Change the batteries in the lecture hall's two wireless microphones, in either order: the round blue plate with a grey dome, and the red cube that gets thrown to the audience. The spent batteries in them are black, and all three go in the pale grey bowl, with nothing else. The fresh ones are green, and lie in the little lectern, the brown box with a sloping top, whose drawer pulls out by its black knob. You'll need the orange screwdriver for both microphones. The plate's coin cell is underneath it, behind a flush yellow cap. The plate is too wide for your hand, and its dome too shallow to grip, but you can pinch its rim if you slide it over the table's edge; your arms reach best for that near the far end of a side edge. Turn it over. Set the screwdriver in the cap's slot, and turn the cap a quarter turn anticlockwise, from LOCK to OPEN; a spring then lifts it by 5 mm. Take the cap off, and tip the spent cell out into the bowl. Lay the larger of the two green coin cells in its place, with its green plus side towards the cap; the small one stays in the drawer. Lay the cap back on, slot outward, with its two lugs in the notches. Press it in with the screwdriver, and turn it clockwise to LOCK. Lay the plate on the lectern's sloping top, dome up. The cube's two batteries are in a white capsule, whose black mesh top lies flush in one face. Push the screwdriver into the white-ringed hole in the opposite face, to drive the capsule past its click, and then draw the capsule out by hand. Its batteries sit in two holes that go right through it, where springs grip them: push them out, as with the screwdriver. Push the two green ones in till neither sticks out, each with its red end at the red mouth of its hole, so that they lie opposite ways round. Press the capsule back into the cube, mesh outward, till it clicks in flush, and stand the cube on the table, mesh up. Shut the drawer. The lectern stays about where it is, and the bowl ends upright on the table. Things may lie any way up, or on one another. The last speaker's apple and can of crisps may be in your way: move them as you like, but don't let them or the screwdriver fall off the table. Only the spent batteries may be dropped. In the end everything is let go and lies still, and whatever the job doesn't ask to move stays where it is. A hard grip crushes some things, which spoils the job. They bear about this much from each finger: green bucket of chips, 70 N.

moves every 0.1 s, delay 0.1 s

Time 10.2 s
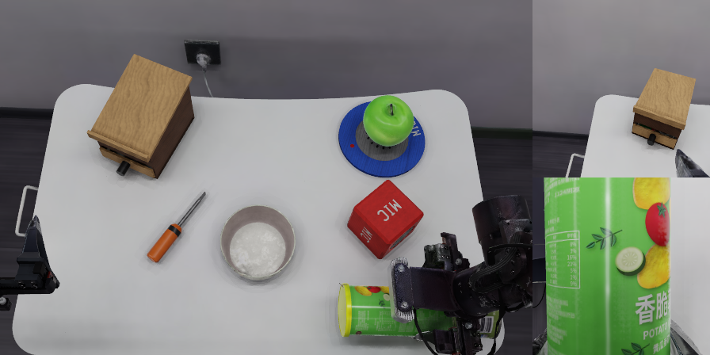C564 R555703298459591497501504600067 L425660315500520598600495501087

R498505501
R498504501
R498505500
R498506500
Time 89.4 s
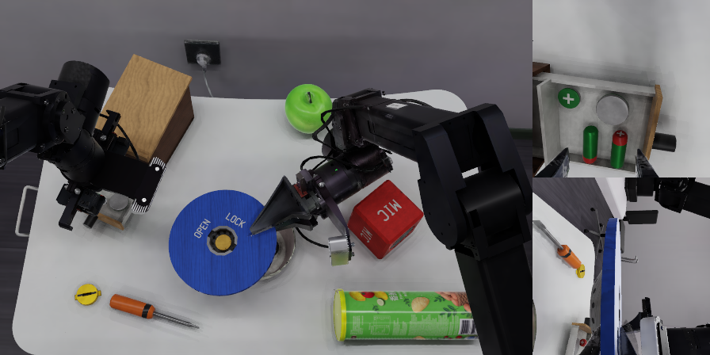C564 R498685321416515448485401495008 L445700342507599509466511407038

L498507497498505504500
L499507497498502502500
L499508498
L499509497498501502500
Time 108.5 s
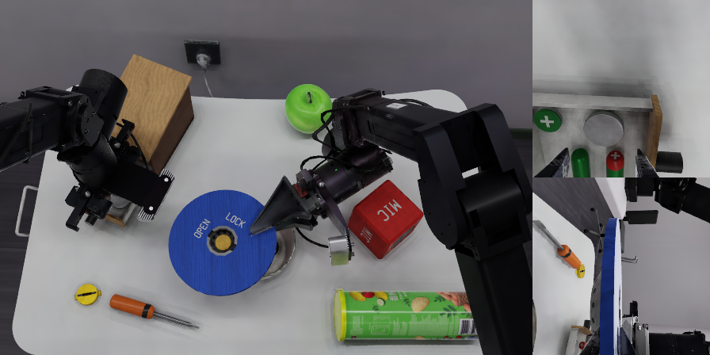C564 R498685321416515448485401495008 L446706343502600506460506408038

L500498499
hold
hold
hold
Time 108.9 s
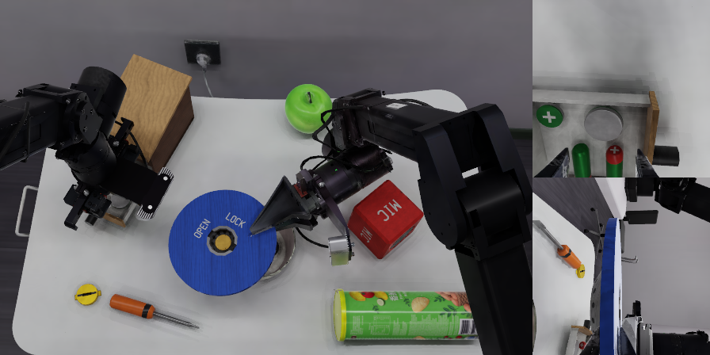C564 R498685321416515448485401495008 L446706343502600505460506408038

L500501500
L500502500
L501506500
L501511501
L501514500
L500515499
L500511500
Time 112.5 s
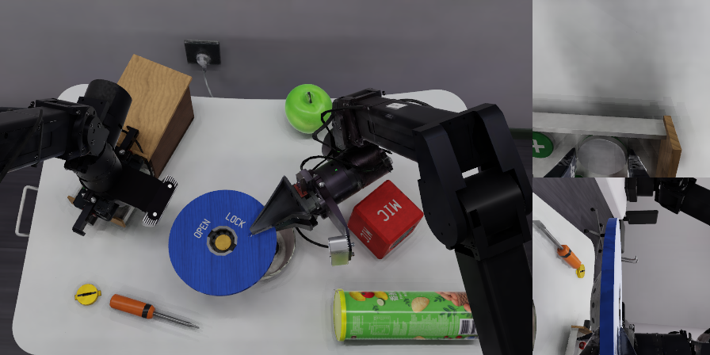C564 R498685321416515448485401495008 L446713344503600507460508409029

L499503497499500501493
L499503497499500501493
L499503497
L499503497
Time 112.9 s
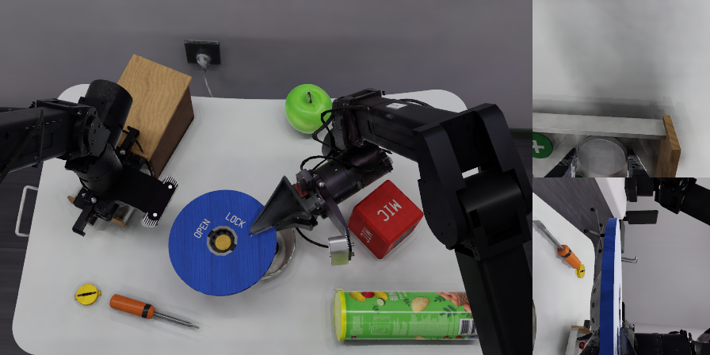C564 R498685321416515448485401495008 L446713344502600507459508409029

L499503497
L499503497
L499503497
L499503497
L499503497
L499503497
L499499496
L498496496
L498486495
L498475496
L496467495500497500490
L494465492500495500490
L487471483499488500490
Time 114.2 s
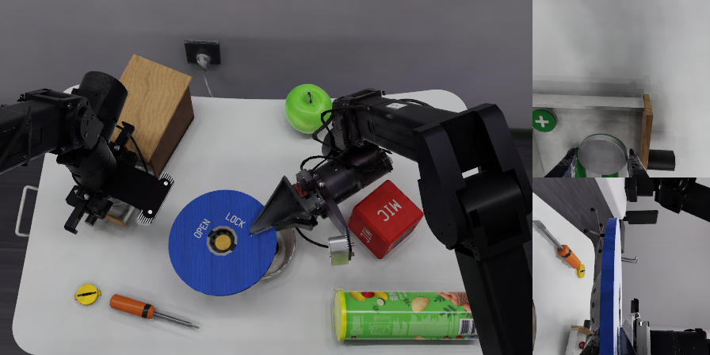C564 R498685321416515448485401495008 L445705341502600506460506409029

L481477475498483500490
L486487483499487500490
L486493483499487500490
L482496478499484500490
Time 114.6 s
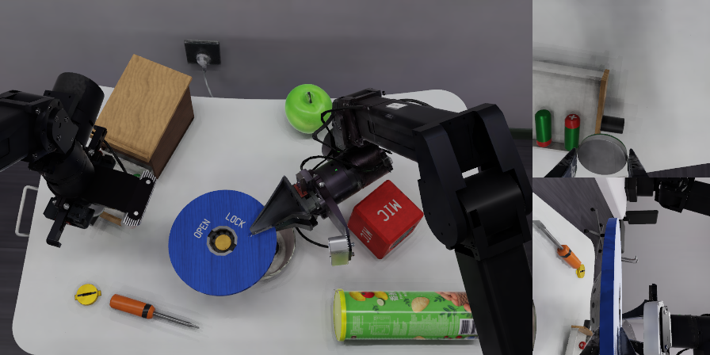C564 R498685321416515448485401495008 L440698333501600503475503403029

L478501473499480500490
L479507474499479500490
L488505486500486500490
L489510489501488500490
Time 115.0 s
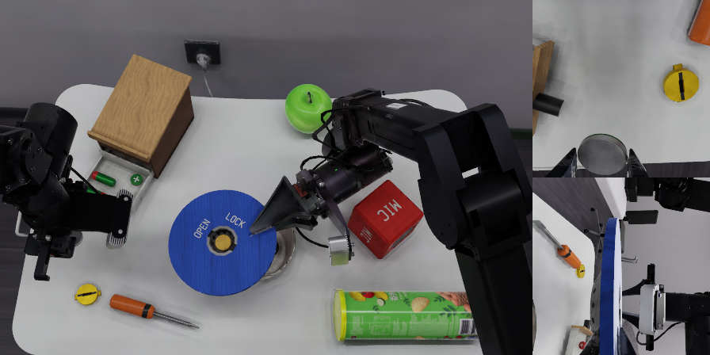C564 R498685321416515448485401495008 L433700322499600500496499400029

L487516486501487500490
L487516485500487500490
L491514493502490500490
L494514498503493500490
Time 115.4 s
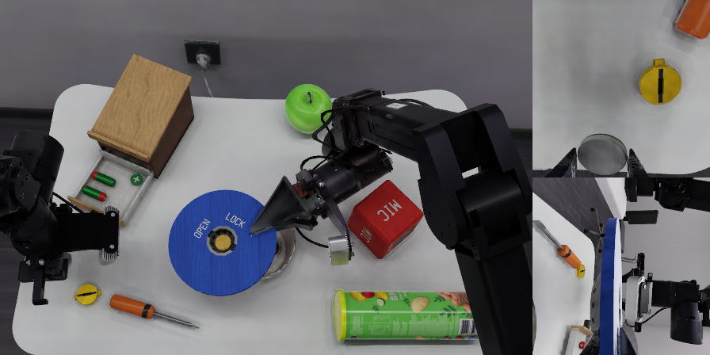C564 R498685321416515448485401495008 L429707316499600498510498401029

L496514498502495500490
L496512499501496500490
L497506501501497500490
L498505502
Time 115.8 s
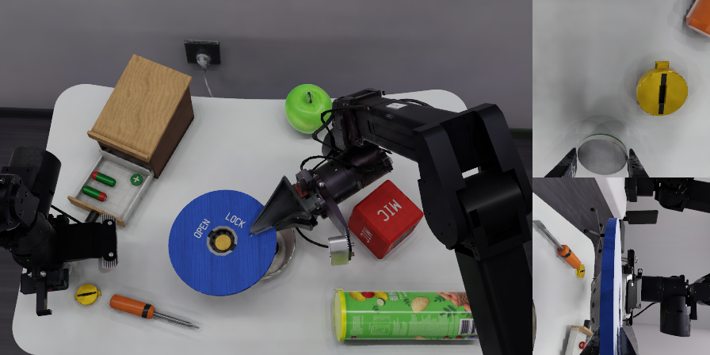C564 R498685321416515448485401495008 L428712314499600499515499401029

L499506501
L499507501
L499507502
L499507502
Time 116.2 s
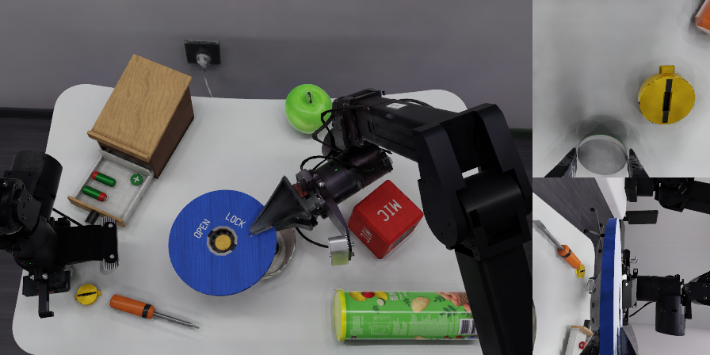C564 R498685321416515448485401495008 L428714314499600499515499401029

L499505502
L499504502
L499502502
hold
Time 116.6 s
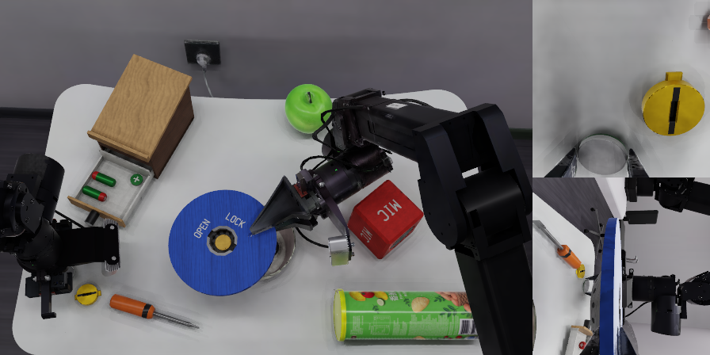C564 R498685321416515448485401495008 L428716314499600499515500401029

hold
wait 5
L499501501500499500516
L499501501500499500516
L500499501500499500511
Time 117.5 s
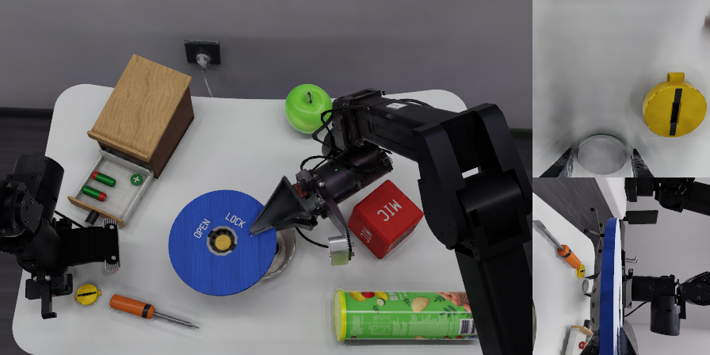C564 R498685321416515448485401495008 L428717314499600499517499401043

hold
hold
hold
hold
L500497500500500499500
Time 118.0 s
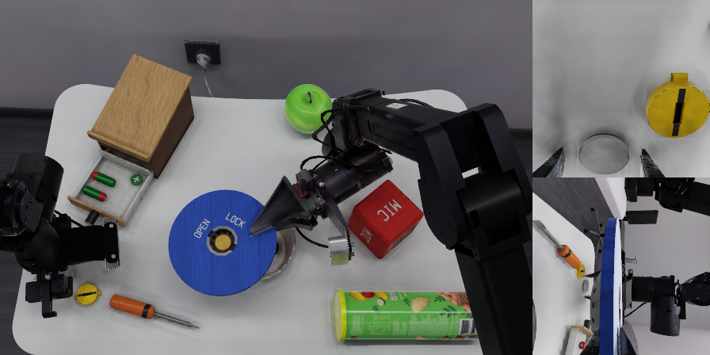C564 R498685321416515448485401495008 L428717315499600499517499401044

L500494500
L502492500502501492500
L503492499503501486500
L505495499503501481500
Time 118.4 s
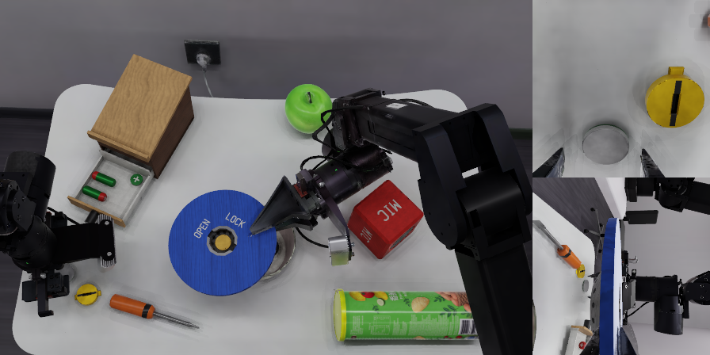C564 R498685321416515448485401495008 L427714315504600501518500402044

L507497500504502479500
L507497500504502478500
L507497500505502478500
L507498501505502477500
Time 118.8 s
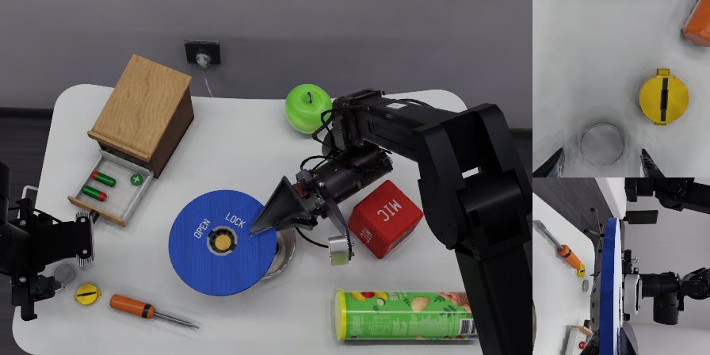C564 R498685321416515448485401495008 L428713314529596505519500402044

L507498500504502477500
L506497501505502477500
L506497500505502477500
L506497500505502477500
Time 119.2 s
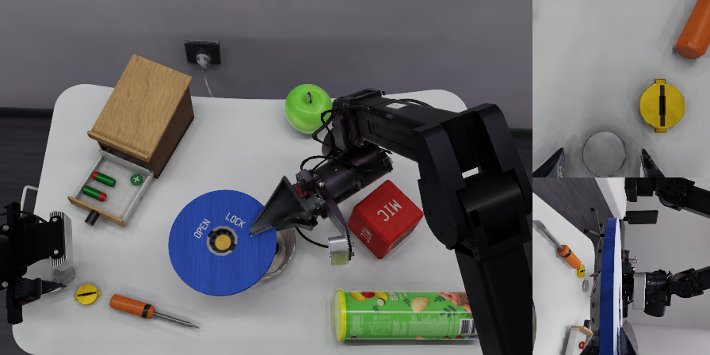C564 R498685321416515448485401495008 L429713315556582511519499402044

L507496500505502477500
L506495500505502477500
L506495499505501477500
L506496498505501478500
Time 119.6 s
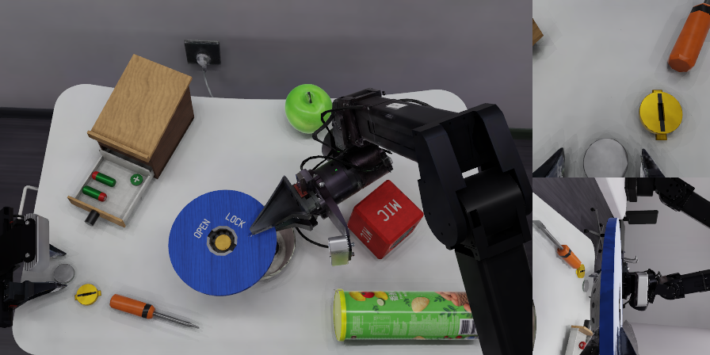C564 R498685321416515448485401495008 L429713315574566513518499402044

L506496498505500480500
L505497499503500486500
L504498500502500492500
L503498500501500495500
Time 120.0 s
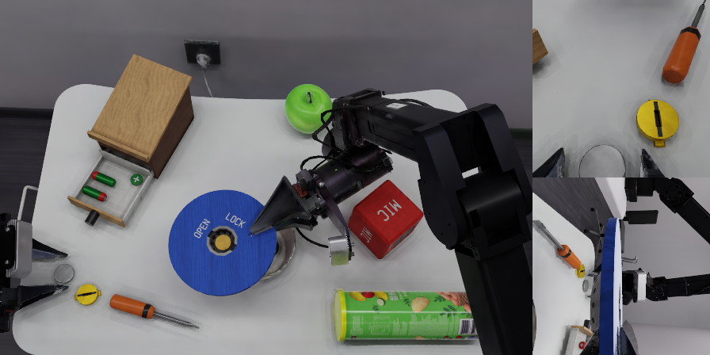C564 R498685321416515448485401495008 L430714315585551515518500402044

L503497499501499496500
L503496499500499497500
L503497499
L503497500
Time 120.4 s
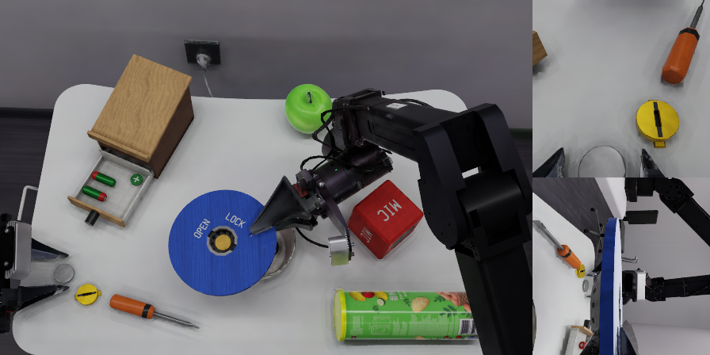C564 R498685321416515448485401495008 L430714315586549515517500401044

L502497500
L502498500
hold
hold
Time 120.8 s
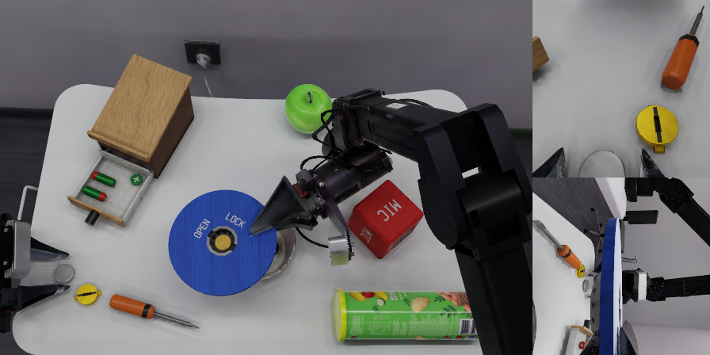C564 R498685321416515448485401495008 L430713315586548516518500402044

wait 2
L499501500
L498502499
L497504499
L497507499
L498507499
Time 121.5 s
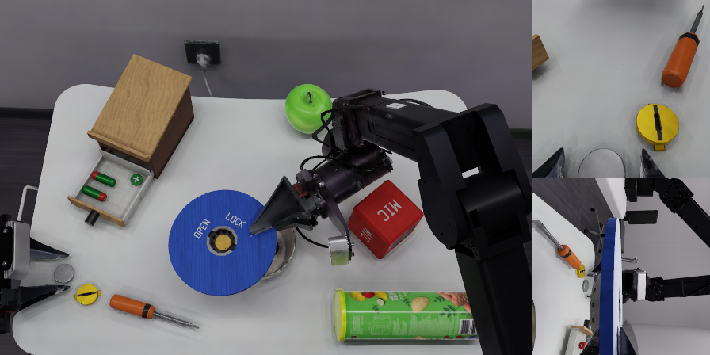C564 R498685321416515448485401495008 L430714315587547516518500402044

L499506499
L498504500
L498502500
L498501500
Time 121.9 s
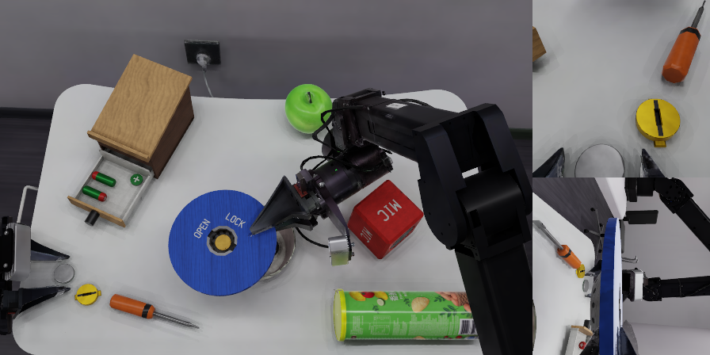C564 R498685321416515448485401495008 L430715314587547516518500402044

hold
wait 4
L500501500500500500476
L500501500500500500476
L500501500500500500488
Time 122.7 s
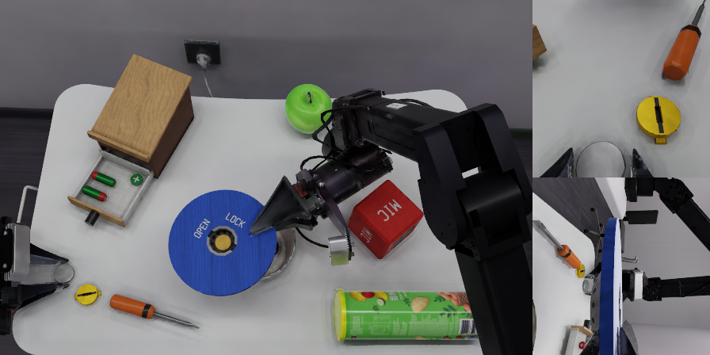C564 R498685321416515448485401495008 L429716314587547516518500402029

L500500500500500500492
L500500500500500500492
L500500500500500500492
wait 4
L500498500
L500496500
L500488499
L500481499
L500473498
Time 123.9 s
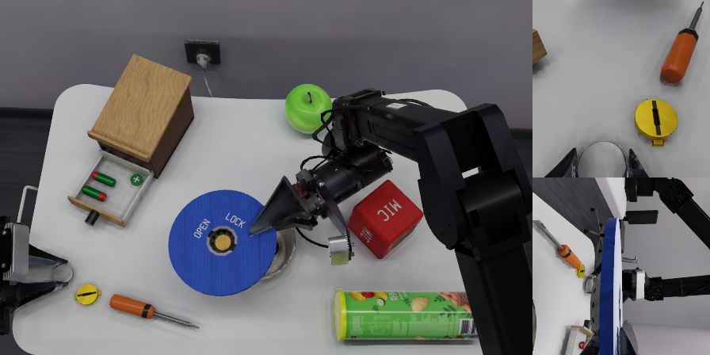C564 R498685321416515448485401495008 L429713314587548516518500402029

L500469496
L500474496
L500481497
L501490498489495498490
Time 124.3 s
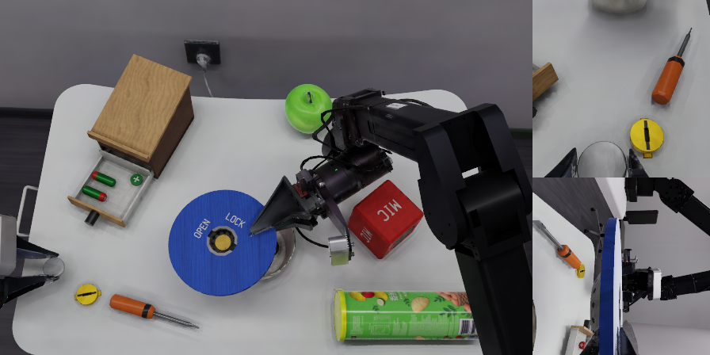C564 R498685321416515448485401495008 L429704314587547516518501402029

L501495499480489496490
L500497500466482494490
L500497500457477493490
L500498500450473492490
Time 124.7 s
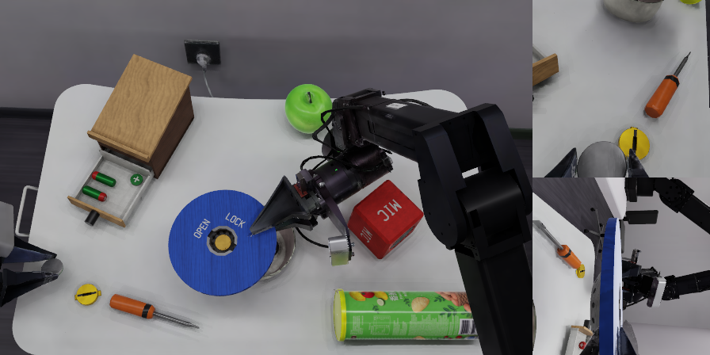C564 R498685321416515448485401495008 L429703313587547516532472409029

L501498499446471491490
L501498500445470491490
L500498500445470490490
L500498501445470490490
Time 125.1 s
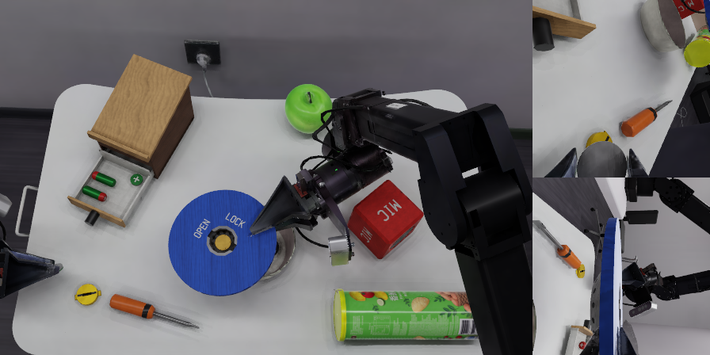C564 R498685321416515448485401495008 L429702314586548515550422462029

L500498501444470490490
L501498500444470490490
L501498500444470490490
L501498500444469490490
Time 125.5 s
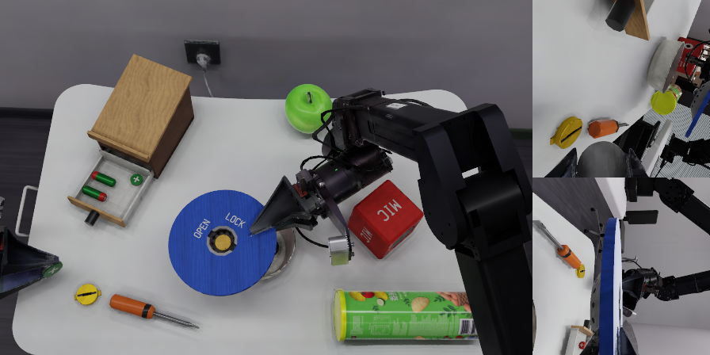C564 R498685321416515448485401495008 L429702314587548515540416538029

L501499500443469490490
L500499501446471491490
L500499501449472492490
L500499501456476493490
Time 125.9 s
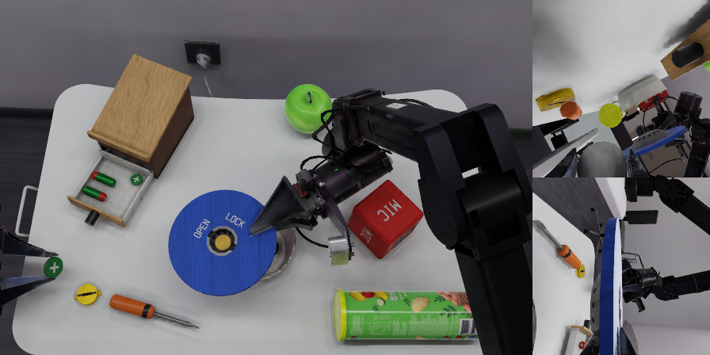C564 R498685321416515448485401495008 L429703314587547515507460591029

L500499500462479493490
L500505501477488496490
L500511502490494498490
L500516503497498499490
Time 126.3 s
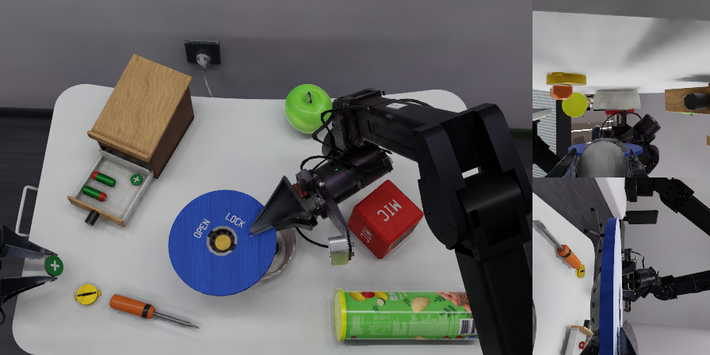C564 R498685321416515448485401495008 L429704314587547515484498599029

L501517503
L501514502
L501511503
L501507503
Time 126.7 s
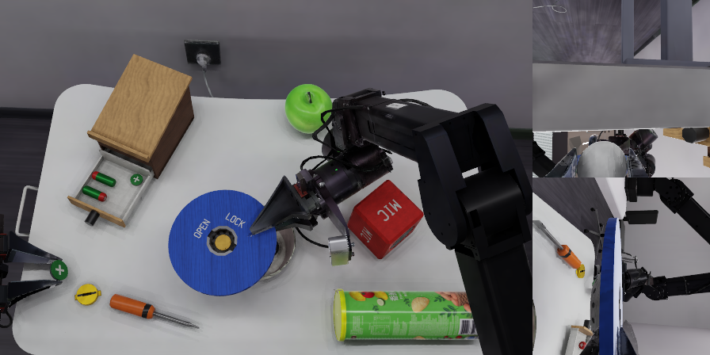C564 R498685321416515448485401495008 L428711315587547515484500599029

L501506502
L501506501
L502506501
L502504502
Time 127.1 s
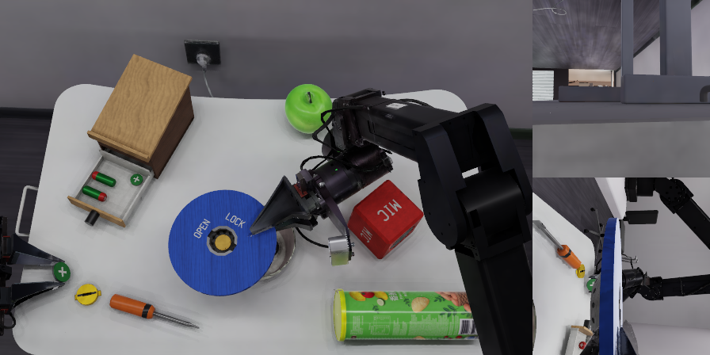C564 R498685321416515448485401495008 L428714315587547515484500599029

L501503502
L501502502
hold
hold
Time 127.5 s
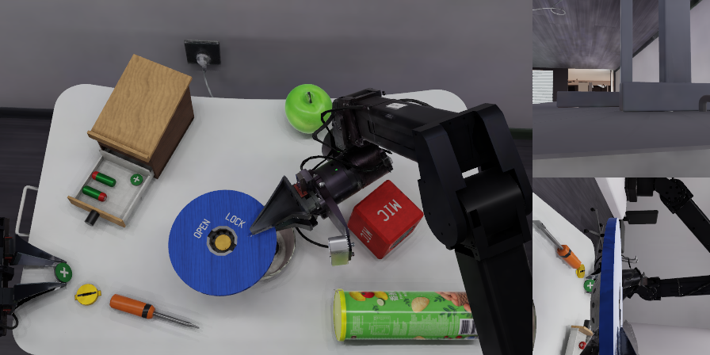C564 R498685321416515448485401495008 L428715315587547515483500599029

hold
hold
L501500500500500500518
L500500500500500500518
L500500500500500500511
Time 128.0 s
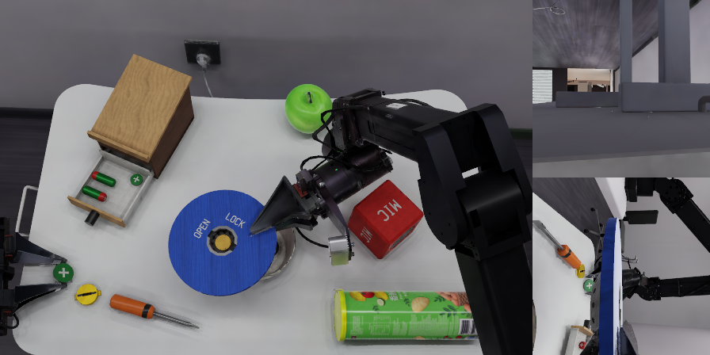C564 R498685321416515448485401495008 L428716316587547515483500599039

hold
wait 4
L500497499
L499494500
L498489500500501503500
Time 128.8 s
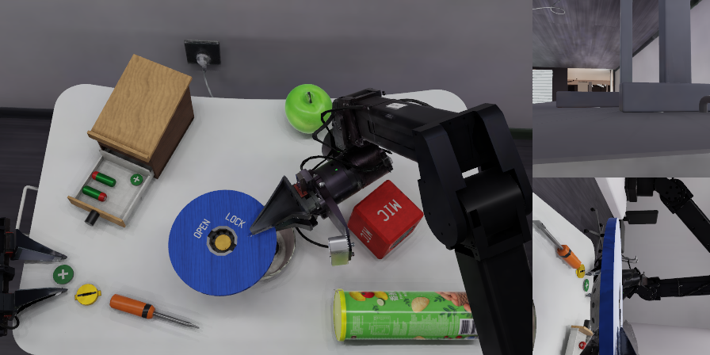C564 R498685321416515448485401495008 L429715315587547515483500599045

L497486501501503507500
L497488500501506513500
L498491499501507517500
L497494500501508519500
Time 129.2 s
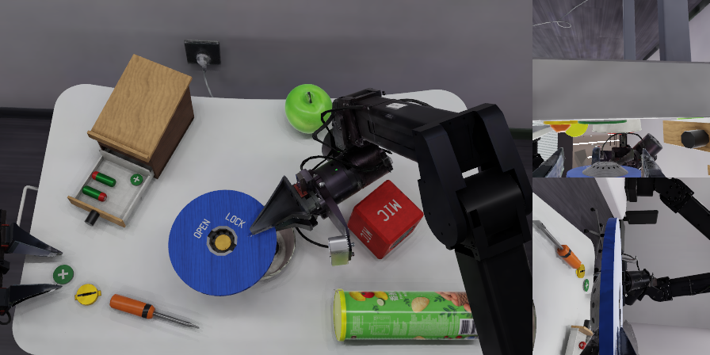C564 R498685321416515448485401495008 L428710315582556511488498599045

L495495501502508519500
L495494501502508520500
L495494501502507520500
L496495501502507520500
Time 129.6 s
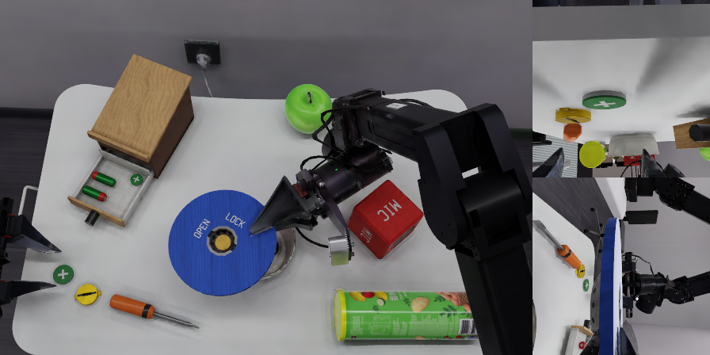C564 R498685321416515448485401495008 L428707315568574504500495600045

L495496501502507520500
L496498502503508520500
L495499502503508520500
L495499503503507521500
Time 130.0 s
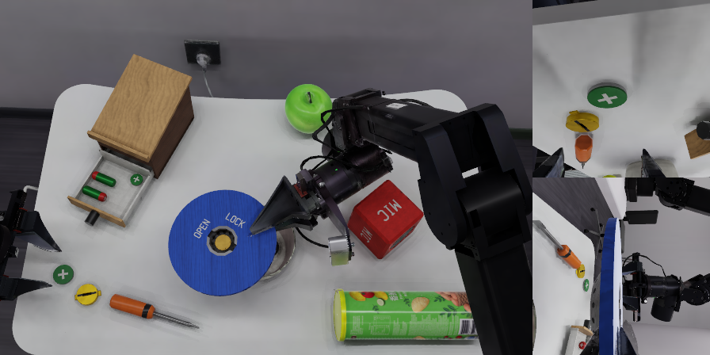C564 R498685321416515448485401495008 L428706314546589498514495599045

L495499503503507521500
L495499504503507521500
L495499504503507520500
L495502504504507520500
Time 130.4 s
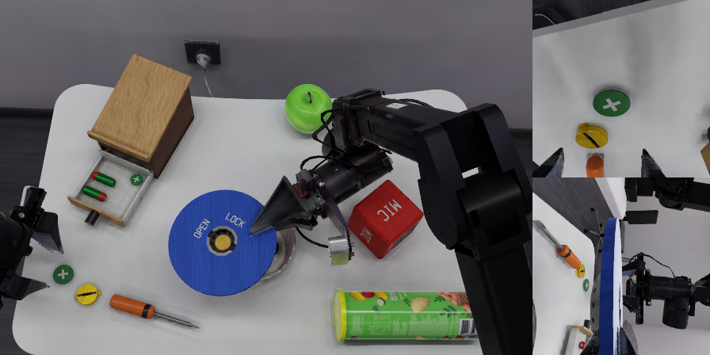C564 R498685321416515448485401495008 L428705314522597495526499597045

L494505504504507519500
L494504505504504513500
L494504506503502510500
L495505506503502509500
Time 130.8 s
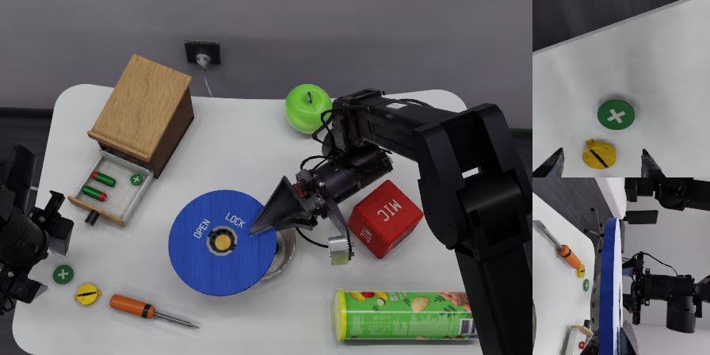C564 R498685321416515448485401495008 L427707314506600496533502594045

L496503506503502507500
L496501505502501504500
L497500505
L497499505
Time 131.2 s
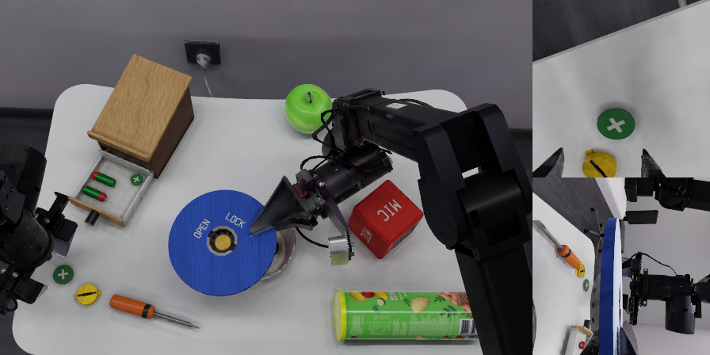C564 R498685321416515448485401495008 L427708314501600496534503594045

L497499505
L497499505
L498499504
L499499503
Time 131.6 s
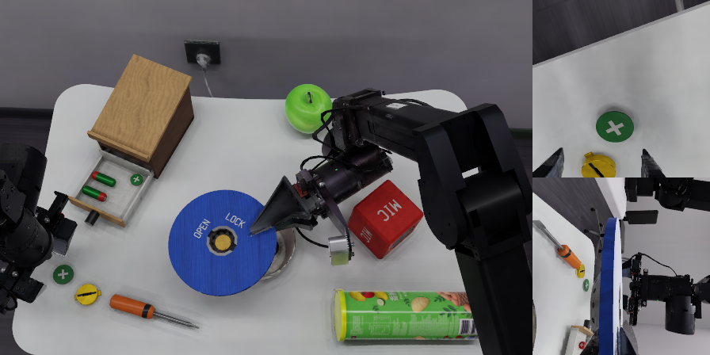C564 R498685321416515448485401495008 L426708314500600497534503594045

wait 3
L500501501
L501503501
L503507501
L504510501501499499500
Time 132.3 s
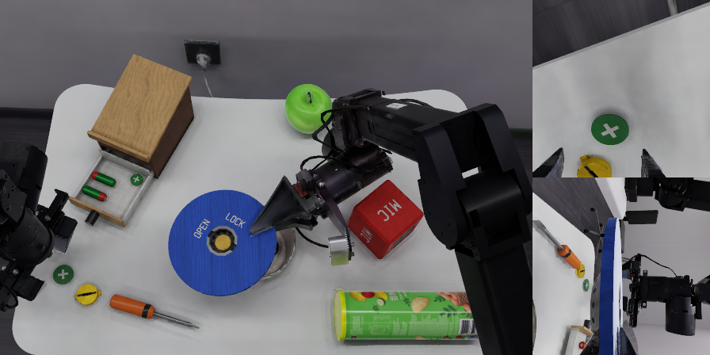C564 R498685321416515448485401495008 L427709315499600498535502594045

L503512500
L502512499
L502509499
L502508499
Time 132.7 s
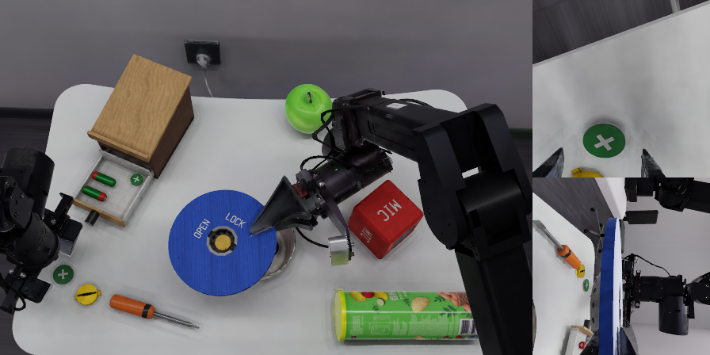C564 R498685321416515448485401495008 L427713316499600499534501594045

L502508499
L501509499
L501506499
L501505498
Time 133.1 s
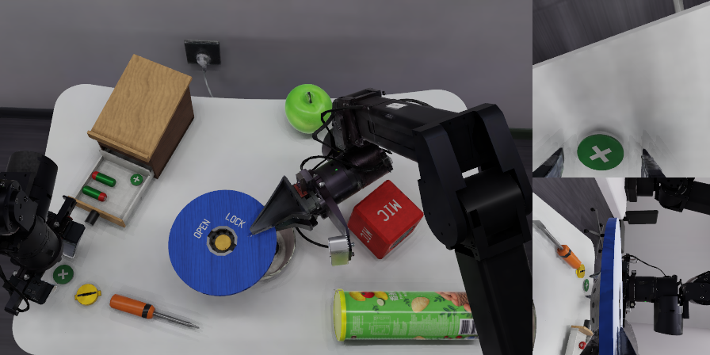C564 R498685321416515448485401495008 L427715316499600499534501594045

L501505498
L501504498
L501502498
L501501498
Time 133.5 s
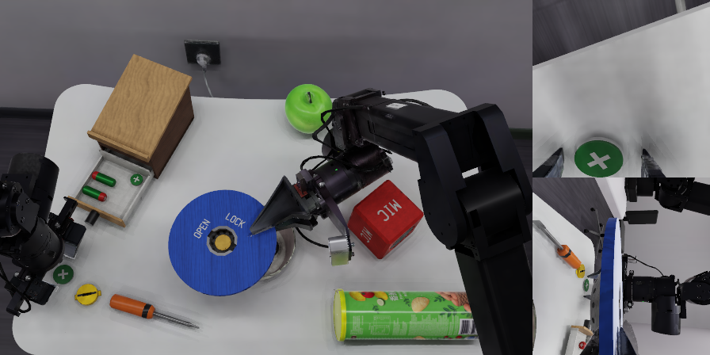C564 R498685321416515448485401495008 L427716316499600499534501594045

L501501498
L501501498
hold
hold
